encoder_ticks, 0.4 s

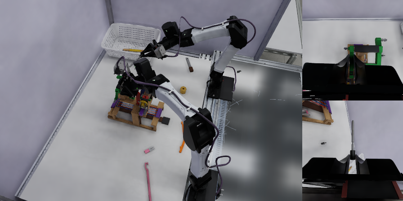R joints 0 78 51 2 -34 -76, 422 -234 216, 75 56 -34, 52 -20 83, 16. L joints -39 105 97 -29 -32 -21, 436 52 241, 86 -2 -51, -3 -100 0, 12. Camera 126 621 1074, 16 -55 -82, -96 -28 -1
2053,2937,2629,2072,1666,1180,16,1601,3238,3151,1715,1687,1812,12

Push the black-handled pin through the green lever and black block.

2069,3024,2712,2102,1524,1040,0,1601,3238,3151,1715,1687,1812,0
